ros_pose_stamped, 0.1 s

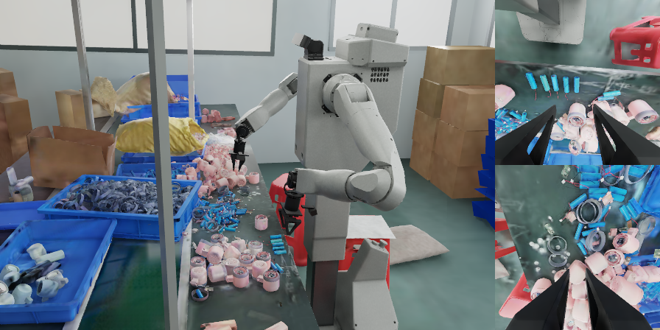R 376 -397 146, 14 5 -99, 99 1 14, 25. L 225 215 113, 16 0 -99, -6 100 -1, 59. Camera 546 1735 947, -10 -93 -34, -99 11 0
right_pose: {position: {x: 0.3759, y: -0.3969, z: 0.1455}, orientation: {x: 0.701, y: 0.709, z: 0.068, w: 0.032}}
right_gripper: {position: 0.0254}
left_pose: {position: {x: 0.2251, y: 0.2147, z: 0.1132}, orientation: {x: -0.030, y: 0.996, z: -0.004, w: 0.080}}
left_gripper: {position: 0.0592}

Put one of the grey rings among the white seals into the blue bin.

right_pose: {position: {x: 0.3492, y: -0.4121, z: 0.1350}, orientation: {x: 0.720, y: 0.691, z: 0.054, w: 0.028}}
right_gripper: {position: 0.0271}
left_pose: {position: {x: 0.2252, y: 0.2146, z: 0.1132}, orientation: {x: -0.030, y: 0.996, z: -0.004, w: 0.080}}
left_gripper: {position: 0.0598}
